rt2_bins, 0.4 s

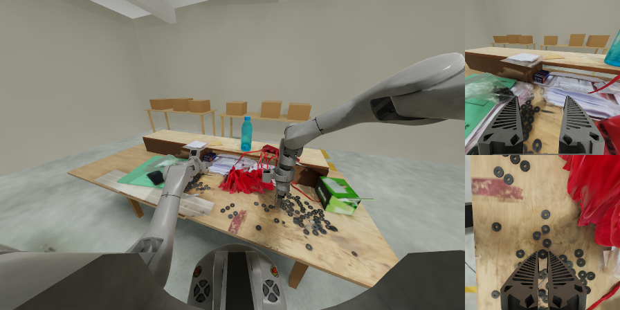R 243 -211 33, -1 0 -100, 94 -33 -1, 22. L 515 223 123, 89 0 -45, 0 -100 0, 119. Base. Camera -238 23 585, 89 0 -46, 0 -100 0

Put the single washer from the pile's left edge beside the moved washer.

0 102 156 136 129 126 127 228 128 128 128 128 128 128 3 128 128 128
